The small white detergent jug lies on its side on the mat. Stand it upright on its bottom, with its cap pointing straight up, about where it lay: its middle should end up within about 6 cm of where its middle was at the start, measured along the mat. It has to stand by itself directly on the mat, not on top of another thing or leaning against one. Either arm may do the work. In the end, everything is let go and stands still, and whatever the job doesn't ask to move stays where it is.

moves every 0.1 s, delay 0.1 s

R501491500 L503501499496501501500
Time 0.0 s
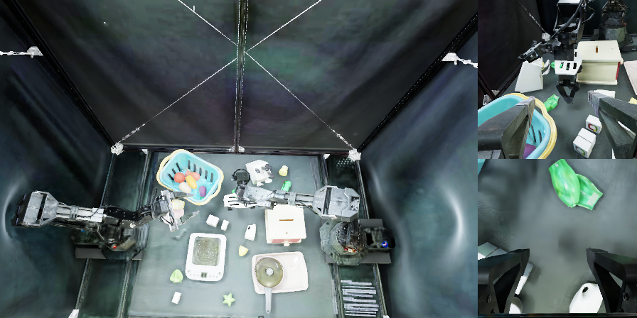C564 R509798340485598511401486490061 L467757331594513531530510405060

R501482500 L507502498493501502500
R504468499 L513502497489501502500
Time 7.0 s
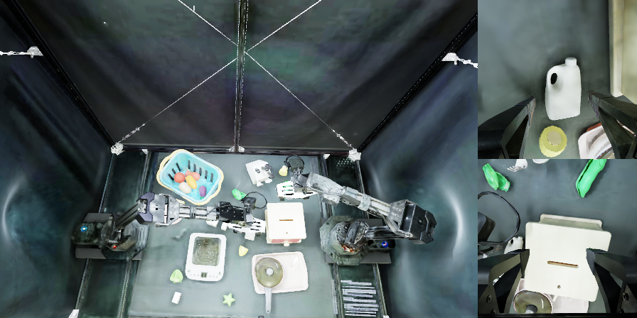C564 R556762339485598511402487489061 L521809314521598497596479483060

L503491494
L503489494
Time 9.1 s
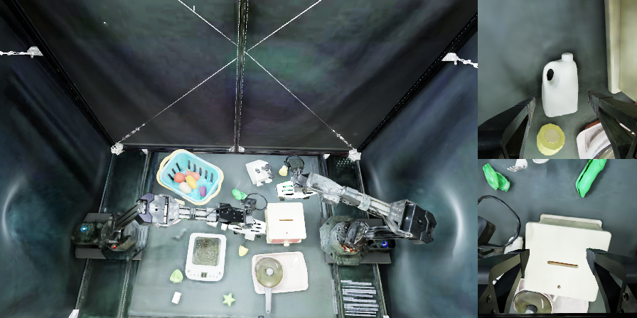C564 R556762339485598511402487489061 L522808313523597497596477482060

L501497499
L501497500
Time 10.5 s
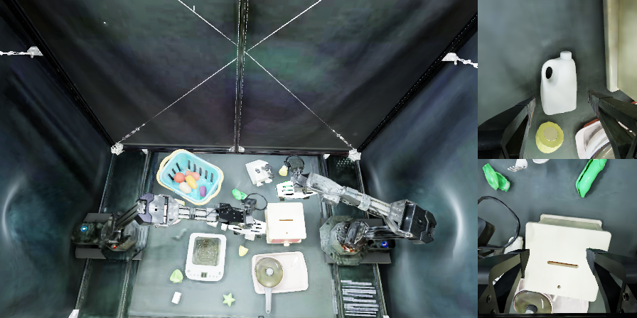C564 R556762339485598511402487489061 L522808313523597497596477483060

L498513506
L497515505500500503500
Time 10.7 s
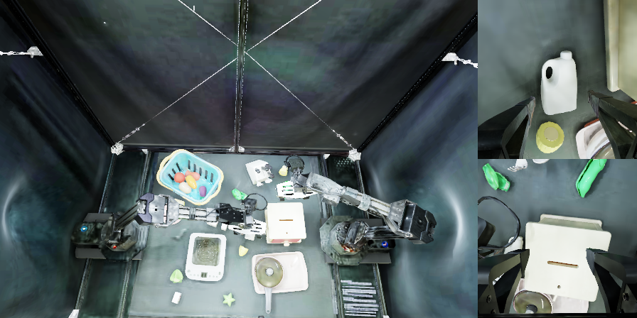C564 R556762339485598511402487489061 L522808313523597497596477482060

L494514506498500504500
L492512506496501505500
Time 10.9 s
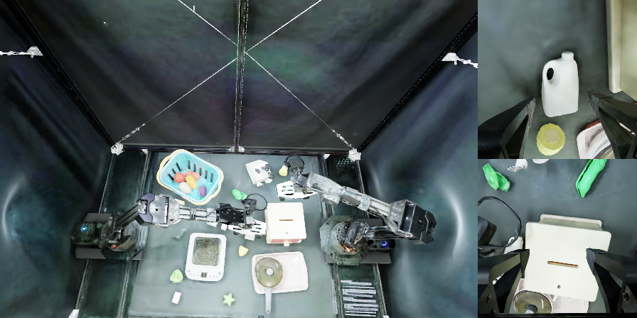C564 R556762339485598511402487489061 L521809312522597496596478482060

L490510507492501505500
L488509509490501505500
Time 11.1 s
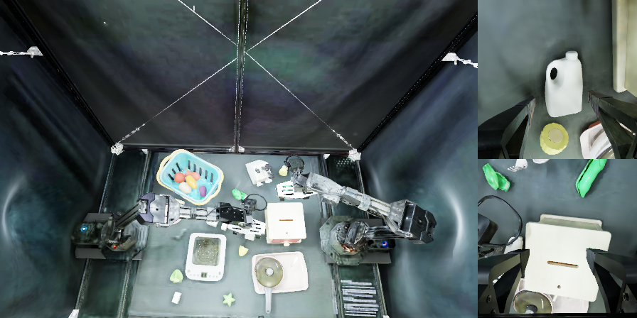C564 R556762339485598511402487489061 L520809312520598493596479481060

L487509509488500505500
L485509507488500506500
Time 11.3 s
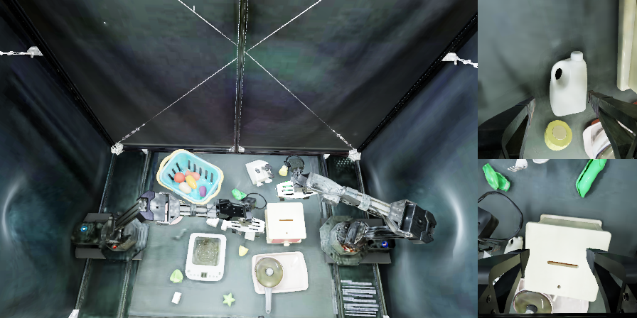C564 R556762339485598511402487489061 L519809313518597487596479481060

L489509505492500505500
L489509504491501505500
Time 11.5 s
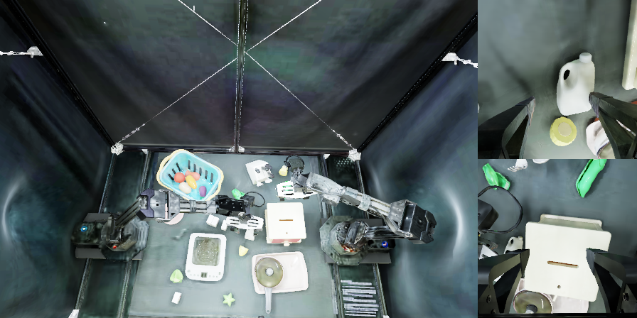C564 R556762339485598511402487489061 L517809314516597481596480482060

L490509503489501505500
L491510505488501507500
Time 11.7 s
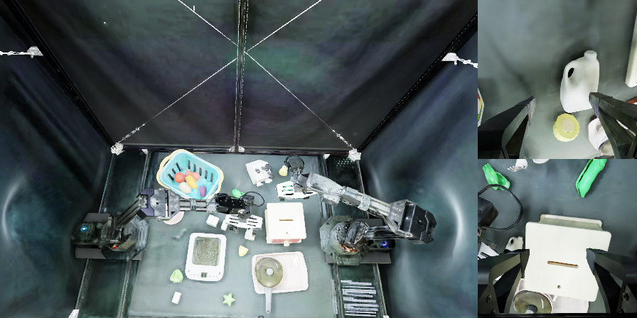C564 R556762339485598511402487489061 L516809314514596476596481481060

L494509506489500508500
L497511507490500510500
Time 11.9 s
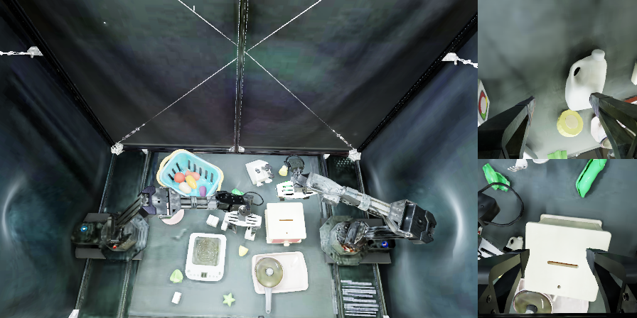C564 R556762339485598511402487489061 L514809314511595470597483481060

L498512507490500513500
L499513507492500513500
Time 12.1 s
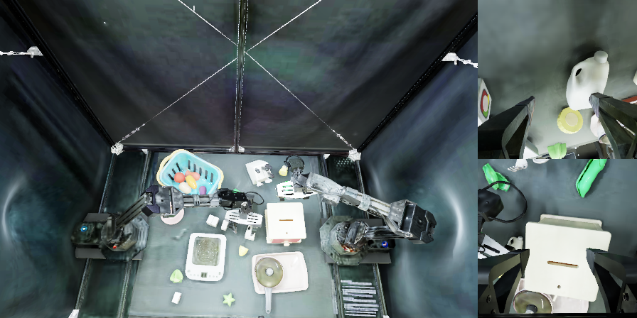C564 R556762339485598511402487489061 L514809314506593464597487481060

L499515507494499512500
L498516507496499509500
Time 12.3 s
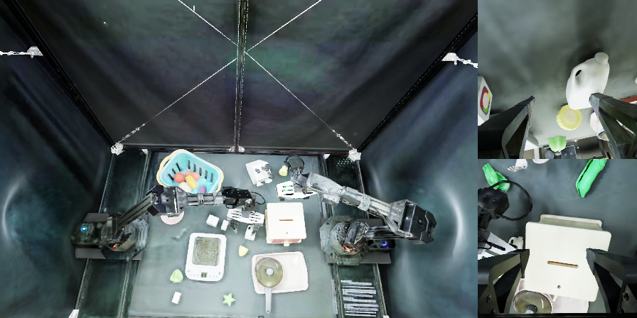C564 R556762339485598511402487489061 L515809314499592460598492480060

L496516507498498506500
L496516507499498504500
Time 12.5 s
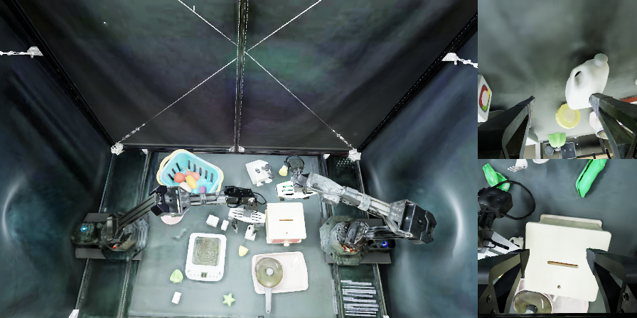C564 R556762339485598511402487489061 L515809314497591458598495480060

L496516507500498504500
L495516506500498504500
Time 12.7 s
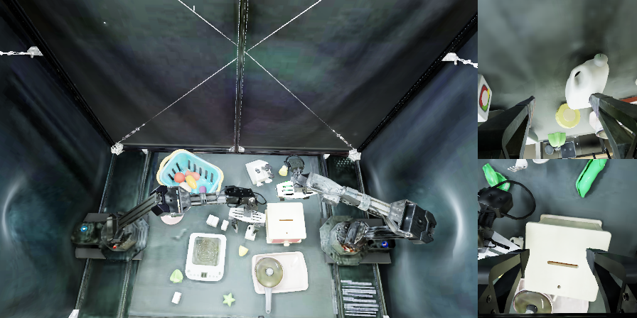C564 R556762339485598511402487489061 L515808314496591458598495480060

L496516507500498503500
L496516507500498503500
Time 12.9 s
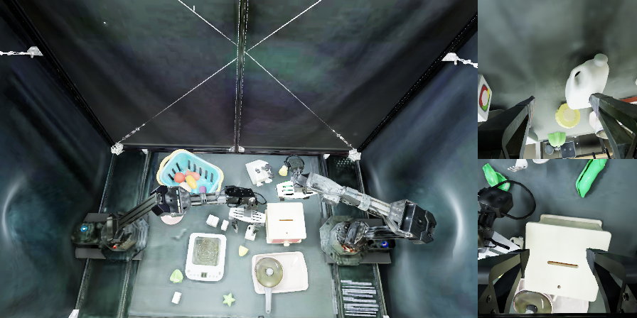C564 R556762339485598511402487489061 L515808314496591458598495480060

L496516507500498503500
L496516507500498503500
L496516507500498503500
L495516506500498504500
L495516506500498504500
L496516507500498503500
L497507505501498502500
L497497504501497501500
L498491505505497497500
L499485504508498494500
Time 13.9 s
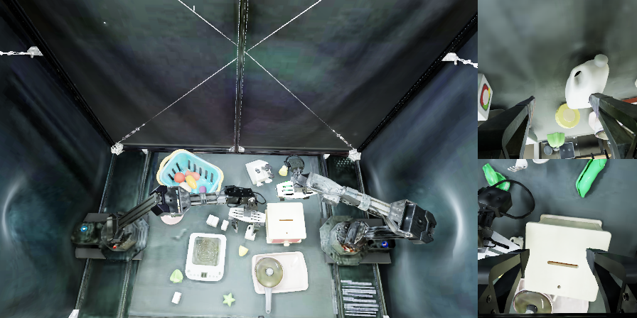C564 R556762339485598511402487489061 L515808315497591460598495482060

L504483501510498491500
L508487497511499490500
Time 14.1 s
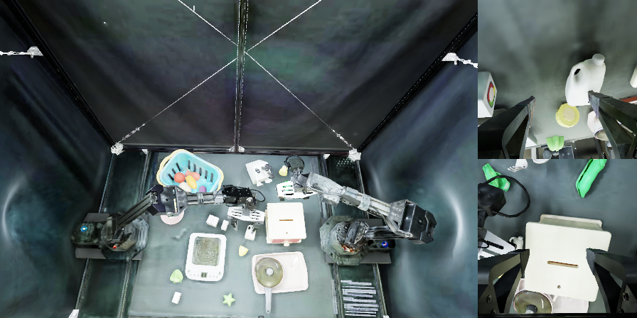C564 R556762339485598511402487489061 L515806316501594465598492483060

L511495496512499489500
L513501496512498489500
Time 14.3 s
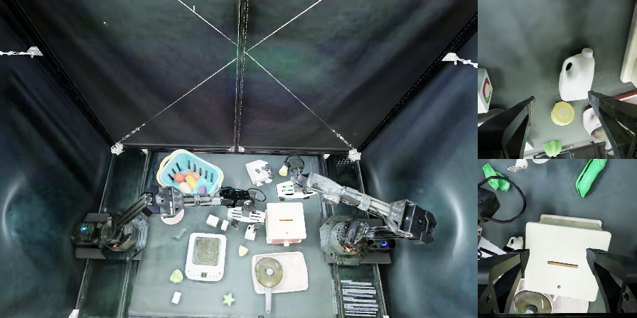C564 R556762339485598511402487489061 L517804316507596472598487483060

L512506498512497491500
L510509499512497492500
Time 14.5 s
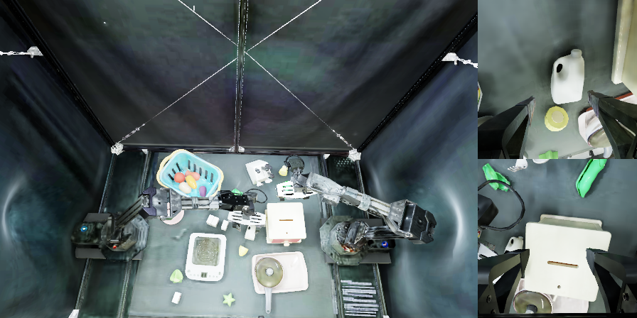C564 R556762339485598511402487489061 L519804315514597479597482483060

L506512499512498495500
L504511500511499496500
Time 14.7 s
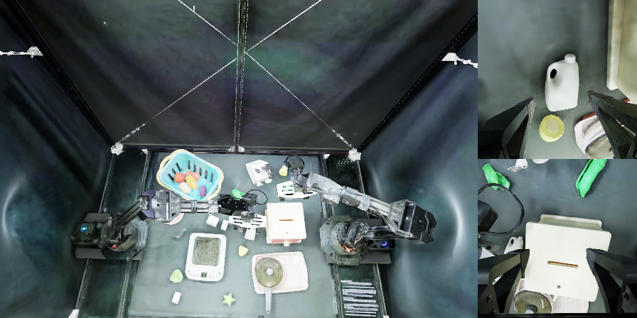C564 R556762339485598511402487489061 L521806315518597487597479484060

L501509500507499498500
L499508501505500499500
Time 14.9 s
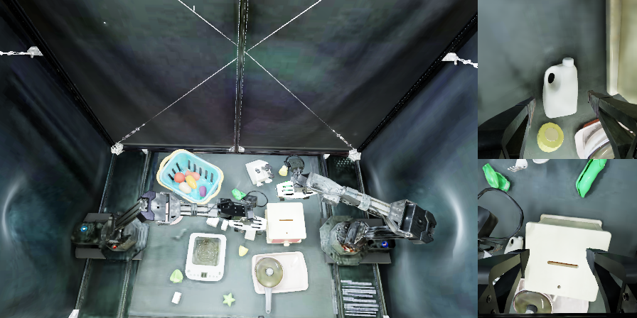C564 R556762339485598511402487489061 L522808315521598493596478484060

L498508502504499500500
L498509501504499501500
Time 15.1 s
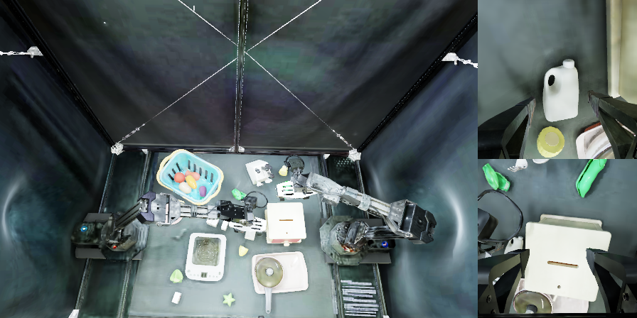C564 R556762339485598511402487489061 L522809315521598496596478483060

L498508500
L497510499
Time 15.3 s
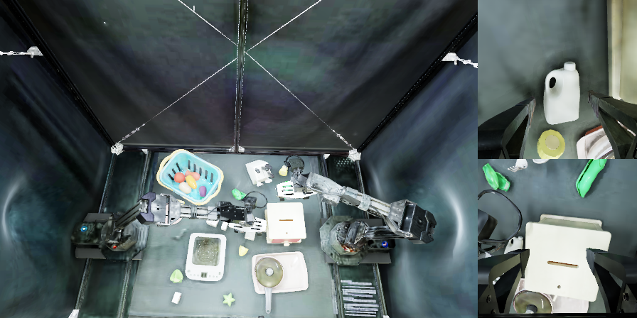C564 R556762339485598511402487489061 L522809315522598498596478484060

L496513500502500503500
L496511501
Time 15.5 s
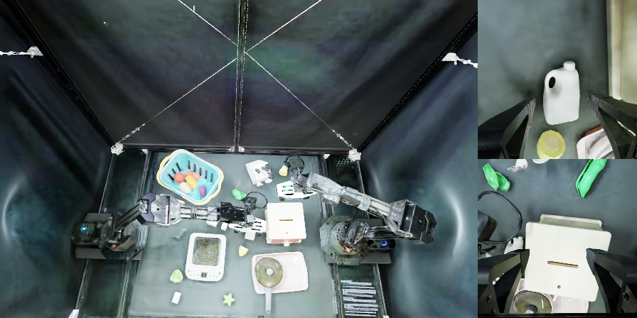C564 R556762339485598511402487489061 L522809315522598499596478484060

L496511500
L497510499
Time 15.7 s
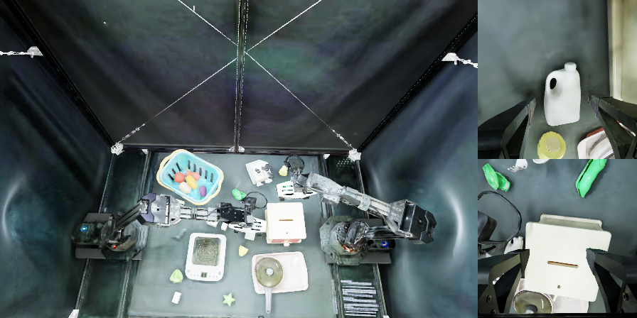C564 R556762339485598511402487489061 L522810315521598500596479484060

L497510499
L497510499
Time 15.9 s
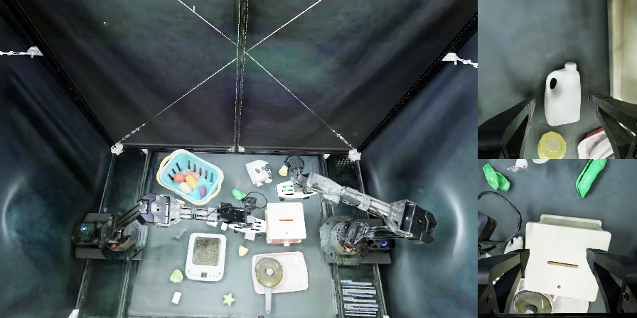C564 R556762339485598511402487489061 L522810315521598500596479484060

L497510499
L498508500
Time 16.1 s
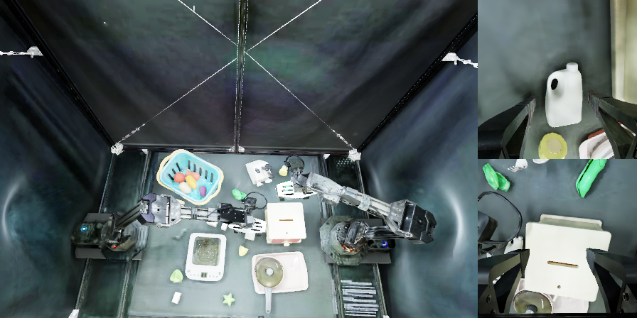C564 R556762339485598511402487489061 L522810315521598500596480484060

L498507500
L498506500
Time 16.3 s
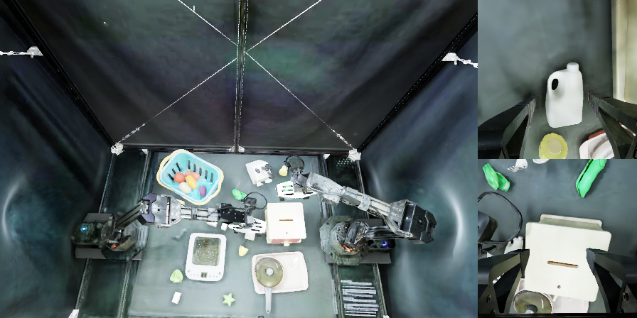C564 R556762339485598511402487489061 L521811315521598500597480483060

L498506500
L498506500
L499505500
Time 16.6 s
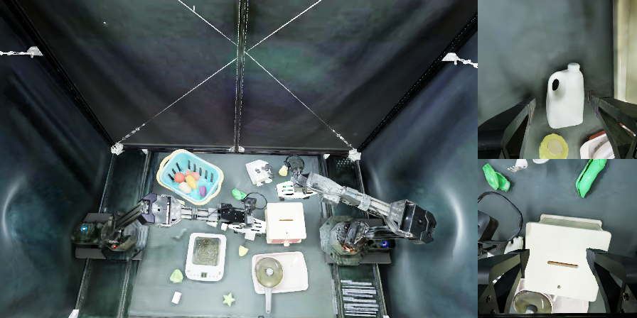C564 R556762339485598511402487489061 L521811315520598500597480483060

L499503500
hold
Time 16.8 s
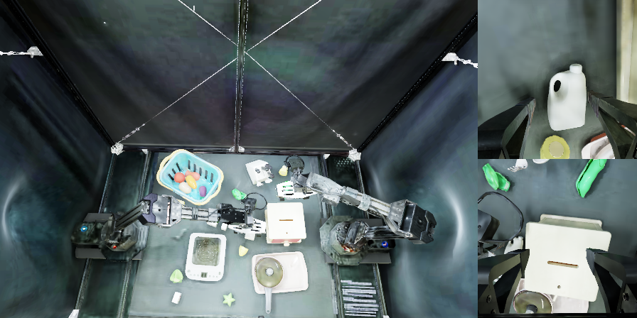C564 R556762339485598511402487489061 L521812315520598500597481483060

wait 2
L497501501
L494501502500501500500
L491500502499501500500
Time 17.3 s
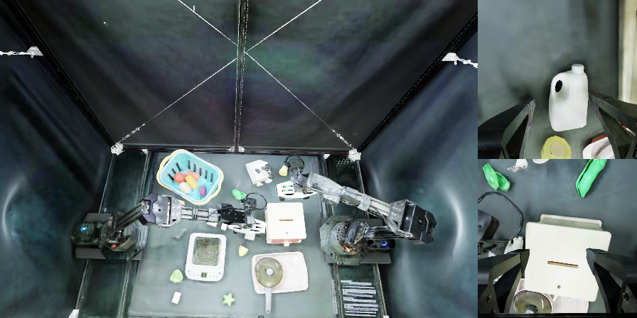C564 R556762339485598511402487489061 L520813315519598500597481483060

L490496503
L488496504498500501500
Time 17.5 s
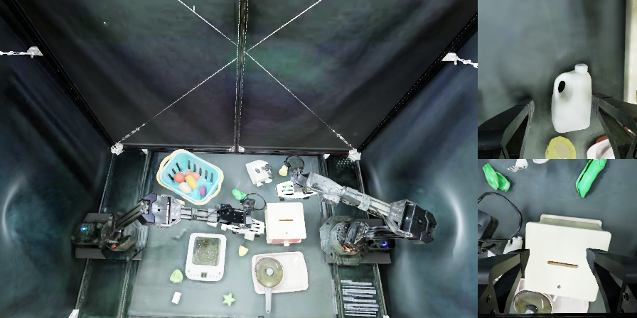C564 R556762339485598511402487489061 L519813315519598499597481483060

L488495505
L491496505498500501500
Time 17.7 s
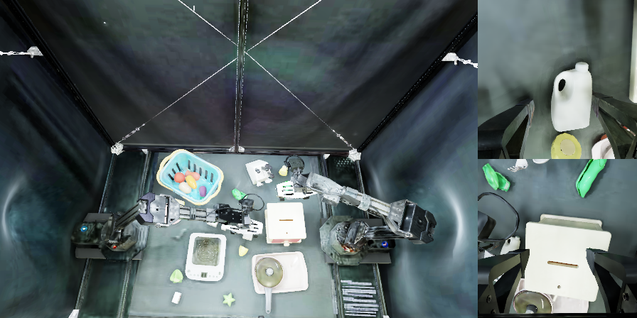C564 R556762339485598511402487489061 L517813314518598498597482482060

L492495506497500501500
L492496506496500501500
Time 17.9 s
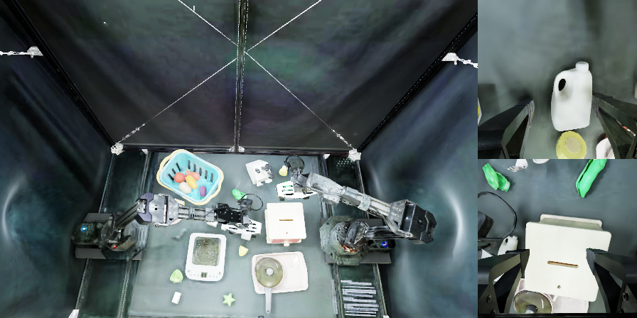C564 R556762339485598511402487489061 L516813314517598497597483482060

L494495506497500501500
L496495506494500502500
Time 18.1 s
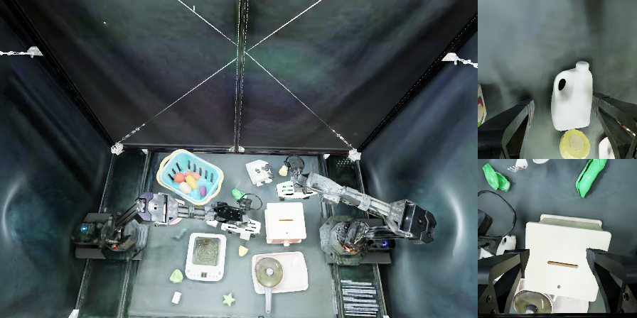C564 R556762339485598511402487489061 L515813314516599495597483481060

L496496506491500504500
L500496506488500506500
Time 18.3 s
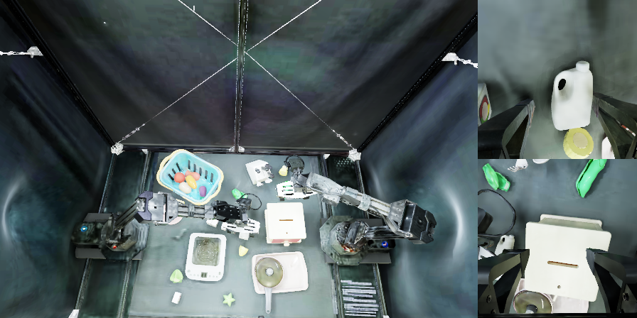C564 R556762339485598511402487489061 L513813314514599491597485481060

L504498505486500507500
L505499505485500508500
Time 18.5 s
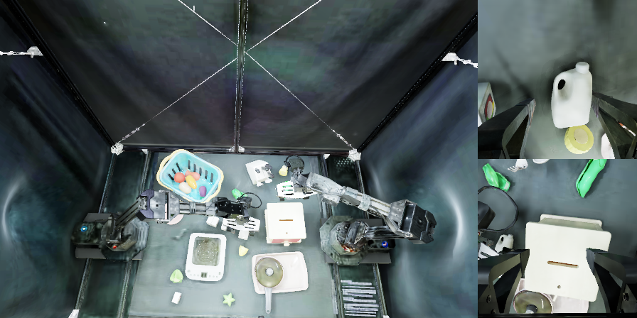C564 R556762339485598511402487489061 L513813314509598484597488481060

L505498504485500508500
L504498504486500508500
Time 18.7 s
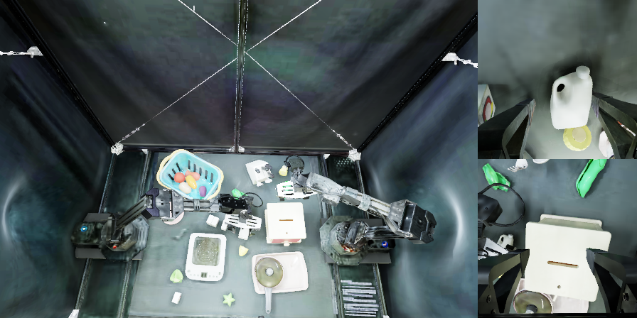C564 R556762339485598511402487489061 L513813315503597475598492481060

L504498504486500507500
L503498504489499505500
